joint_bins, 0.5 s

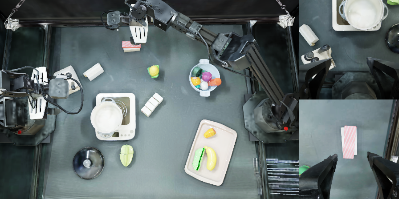R joints -35 48 -49 10 77 -39, 312 58 89, -1 27 -96, 100 9 1, 49. L joints 10 -48 43 -2 74 10, 34 286 209, 2 -35 -94, -100 -1 -1, 61. Camera -155 -1 994, 23 0 -97, -1 -100 0

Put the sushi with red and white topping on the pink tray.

130 143 128 128 114 128 210 128 128 128 128 128 128 255
